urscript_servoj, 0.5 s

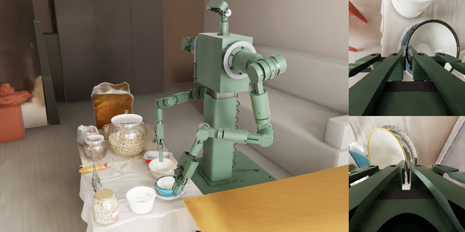R joints 103 -112 64 70 6 -74 -138, 399 -67 70, 11 43 -89, -22 -87 -45, 3. L joints -73 -91 123 -107 13 70 -38, 438 269 64, 35 -16 -92, 7 -98 20, 5. Torso joints 25. Base. Camera 915 1570 976, -32 -88 -34, -94 35 0
servoj([1.8024, -1.9464, 1.1179, 1.2282, 0.1123, -1.2838, -2.4019]) # right
rq_move(245) # right
servoj([-1.2788, -1.5918, 2.1468, -1.8611, 0.2188, 1.2273, -0.6602]) # left
rq_move(239) # left
set_torso([0.025])
set_base([0.000, 0.000, 0.0000])

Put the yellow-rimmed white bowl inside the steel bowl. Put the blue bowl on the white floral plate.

servoj([1.7954, -1.9447, 1.1160, 1.2360, 0.1095, -1.2800, -2.4034]) # right
rq_move(199) # right
servoj([-1.2786, -1.5836, 2.1421, -1.8646, 0.2041, 1.2230, -0.6529]) # left
rq_move(188) # left
set_base([0.000, 0.000, -0.0006])
